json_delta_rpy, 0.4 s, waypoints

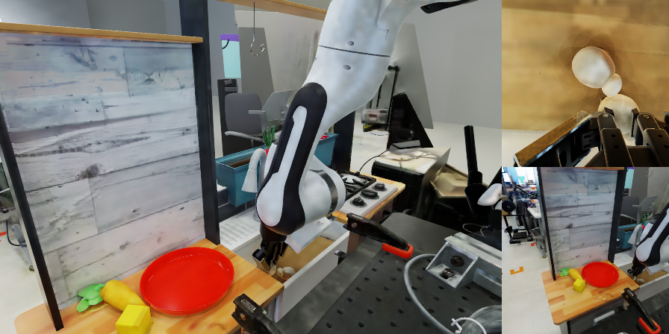R 572 -141 -77, 13 1 -99, -12 99 0, 17. Camera 167 304 416, 68 -65 -34, -69 -73 0

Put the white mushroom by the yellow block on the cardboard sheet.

{"arm": {"position": {"x": -0.5, "y": 1.5, "z": -1.3}, "rotation": {"roll": 0.0, "pitch": 0.4, "yaw": 0.4}, "grip": 0.00}}
